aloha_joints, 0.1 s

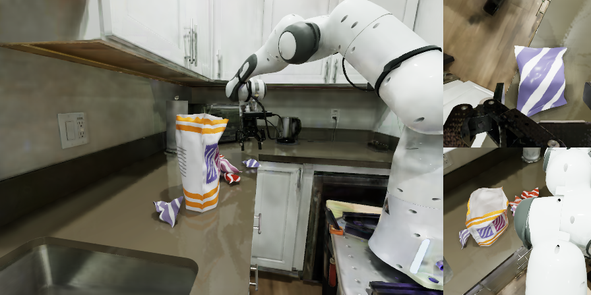R joints -29 45 -23 -78 17 105 0, 465 -471 79, -17 18 -97, 80 60 -3, 85. Camera 236 538 309, 35 -91 -21, -93 -36 2
[-0.500, 0.789, -0.404, -1.369, 0.297, 1.838, 0.006, 0.97]

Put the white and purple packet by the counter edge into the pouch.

[-0.519, 0.809, -0.388, -1.321, 0.322, 1.800, 0.006, 0.97]
